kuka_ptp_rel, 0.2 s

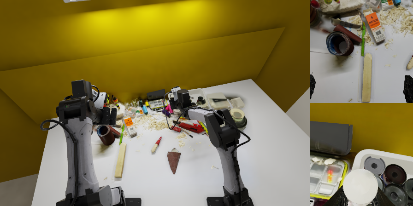R joints 20 130 88 14 2 -3, 590 -38 78, 84 27 -48, 34 -94 7, 26. L joints 12 76 99 -83 6 11, 275 295 306, 49 0 -87, -1 -100 0, 94. Camera -126 62 855, 66 2 -75, -1 -100 -3

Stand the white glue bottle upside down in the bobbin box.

R: PTP_REL {A1 0.02, A2 0.08, A3 0.03, A4 0.08, A5 0.00, A6 0.04}
R: GRIP(20.7)
